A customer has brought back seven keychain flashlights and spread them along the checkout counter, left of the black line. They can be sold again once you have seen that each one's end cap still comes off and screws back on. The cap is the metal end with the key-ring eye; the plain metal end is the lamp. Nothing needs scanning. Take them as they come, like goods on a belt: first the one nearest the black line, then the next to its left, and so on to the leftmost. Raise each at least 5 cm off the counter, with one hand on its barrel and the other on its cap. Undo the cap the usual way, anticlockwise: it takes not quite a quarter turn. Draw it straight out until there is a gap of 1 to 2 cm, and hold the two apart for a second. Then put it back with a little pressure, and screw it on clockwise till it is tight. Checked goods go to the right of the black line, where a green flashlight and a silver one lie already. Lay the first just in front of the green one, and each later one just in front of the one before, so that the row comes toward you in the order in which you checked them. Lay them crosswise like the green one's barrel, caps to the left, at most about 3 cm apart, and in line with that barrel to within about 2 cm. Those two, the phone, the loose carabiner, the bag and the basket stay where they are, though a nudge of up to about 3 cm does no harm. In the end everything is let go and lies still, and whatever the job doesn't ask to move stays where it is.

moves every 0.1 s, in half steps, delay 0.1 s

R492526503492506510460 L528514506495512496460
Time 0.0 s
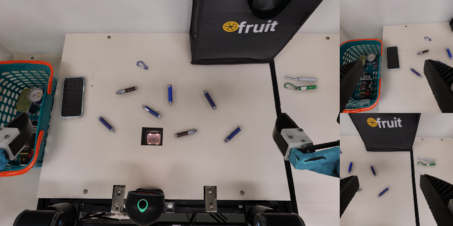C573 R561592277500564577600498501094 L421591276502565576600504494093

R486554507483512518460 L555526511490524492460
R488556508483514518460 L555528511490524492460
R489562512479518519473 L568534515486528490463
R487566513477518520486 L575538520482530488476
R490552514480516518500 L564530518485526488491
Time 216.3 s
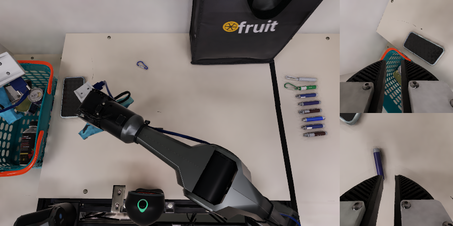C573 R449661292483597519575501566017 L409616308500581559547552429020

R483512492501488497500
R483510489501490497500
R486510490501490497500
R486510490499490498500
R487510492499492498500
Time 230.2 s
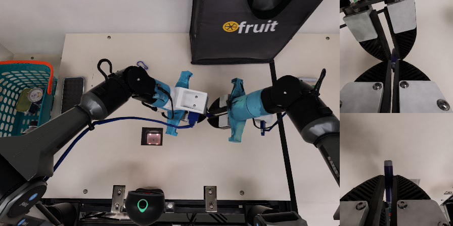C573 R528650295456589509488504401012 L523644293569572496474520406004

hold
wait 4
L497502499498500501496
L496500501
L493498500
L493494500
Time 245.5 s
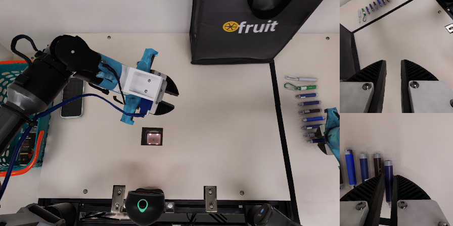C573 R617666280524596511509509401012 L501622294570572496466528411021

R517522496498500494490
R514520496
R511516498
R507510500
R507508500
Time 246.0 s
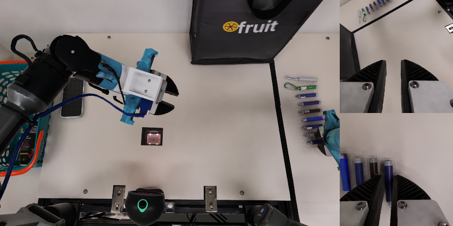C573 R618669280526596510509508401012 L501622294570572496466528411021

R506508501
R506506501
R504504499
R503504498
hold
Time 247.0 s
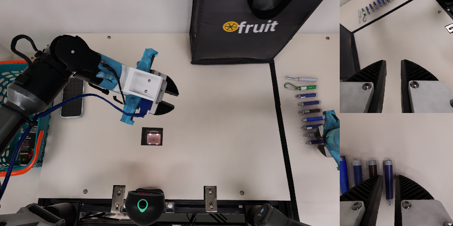C573 R619670280527596510509508401018 L501622294570572496466528411021

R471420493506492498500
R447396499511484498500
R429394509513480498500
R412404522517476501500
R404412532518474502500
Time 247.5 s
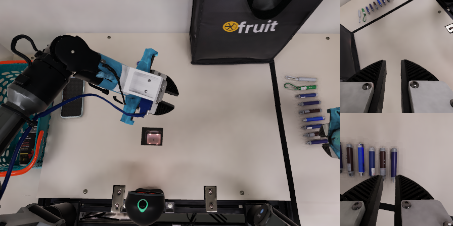C573 R612655280528594518516514402018 L501622294570572496466528411021

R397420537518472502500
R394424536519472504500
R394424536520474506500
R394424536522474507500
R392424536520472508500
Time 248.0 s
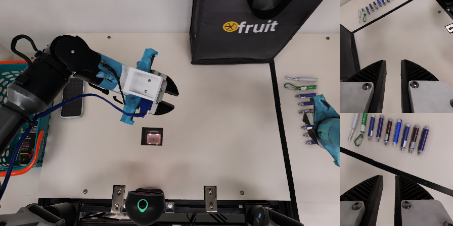C573 R592639287522591535534526410018 L501622294570572496466528411021

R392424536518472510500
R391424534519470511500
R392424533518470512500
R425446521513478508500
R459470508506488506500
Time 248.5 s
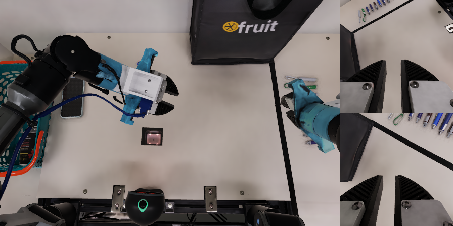C573 R571625295508587549550539422018 L501622294570572496466528411021

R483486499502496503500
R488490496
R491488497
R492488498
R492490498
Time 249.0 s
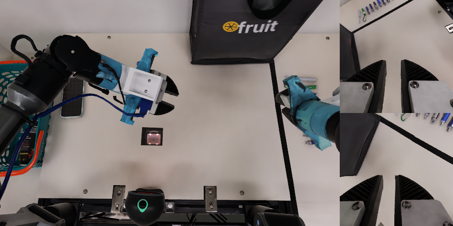C573 R568623296506586550551540424018 L501622294570572496466528411021

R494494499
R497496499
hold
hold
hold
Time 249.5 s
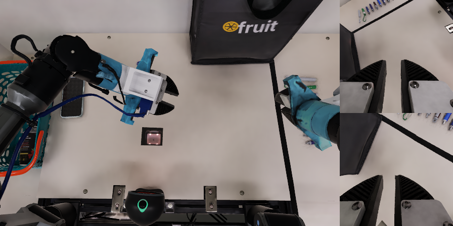C573 R567622296505586551551541425018 L501622294570572496466528411021

hold
hold
hold
hold
hold
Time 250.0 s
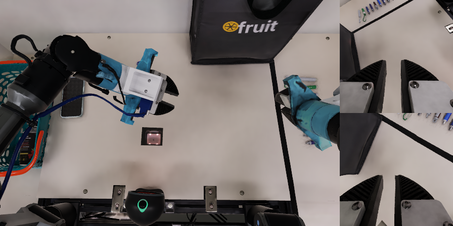C573 R567622296505586551551541425018 L501622294570572496466528411021

hold
hold
hold
hold
hold
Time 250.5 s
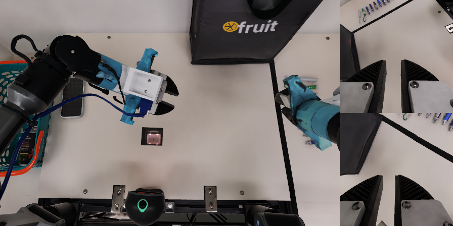C573 R567622296505586551551541425018 L501622294570572496466528411021

done
